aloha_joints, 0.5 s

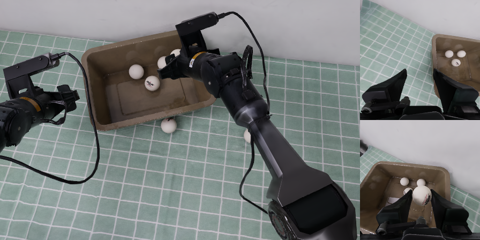R joints 32 137 -124 8 38 -5, 536 53 133, 53 43 -73, 56 -83 -8, 39. L joints 0 89 -54 4 23 -30, 393 303 139, 58 6 -81, 37 -91 20, 62. Camera 131 -9 753, 37 6 -93, 13 -99 -1
[-0.004, 1.555, -0.935, 0.063, 0.402, -0.518, 0.62, 0.556, 2.392, -2.169, 0.139, 0.669, -0.083, 0.39]

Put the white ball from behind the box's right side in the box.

[0.000, 1.553, -0.923, 0.063, 0.401, -0.522, 0.62, 0.566, 2.391, -2.167, 0.145, 0.664, -0.084, 0.34]
